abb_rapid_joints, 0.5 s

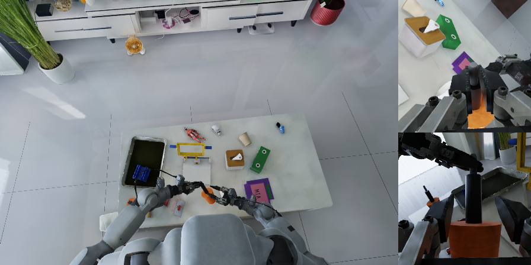R joints -95 47 16 110 39 8 -38, 278 -36 254, 46 88 -15, 81 -48 -33, 48. L joints 71 -36 -2 -117 -68 27 23, 314 9 273, 24 -90 -37, -61 -44 66, 10. Camera 69 29 1474, 42 -2 -91, -7 -100 -1
T_ROB_R: MoveAbsJ [-95.5,47.0,15.7,110.4,38.9,8.0,-38.0], vmax, fine, tool0;
T_ROB_R: g_MoveTo 48.1;
T_ROB_L: MoveAbsJ [70.8,-36.2,-1.9,-116.5,-68.3,27.1,23.3], vmax, fine, tool0;
T_ROB_L: g_MoveTo 9.8;

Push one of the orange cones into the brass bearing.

T_ROB_R: MoveAbsJ [-91.3,49.5,12.4,109.5,37.0,5.0,-36.6], vmax, fine, tool0;
T_ROB_R: g_MoveTo 48.4;
T_ROB_L: g_MoveTo 0.0;
